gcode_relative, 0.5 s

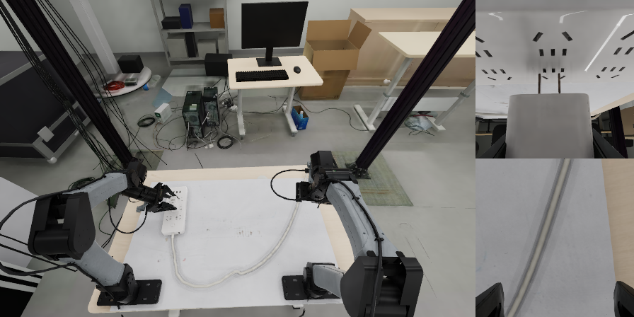R 265 -332 151, 33 -7 -94, -15 -99 2, 74. L 293 199 83, 4 -70 -71, 100 6 -1, 47. Camera -104 -65 803, 66 0 -75, -2 -100 -1

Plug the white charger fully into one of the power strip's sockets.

T1 G91 G1 X0.0 Y0.0 Z0.0 A0.0 B0.0 C0.0 S74.8
T2 G91 G1 X-2.9 Y0.2 Z-0.7 A0.1 B0.1 C0.0 S1.6
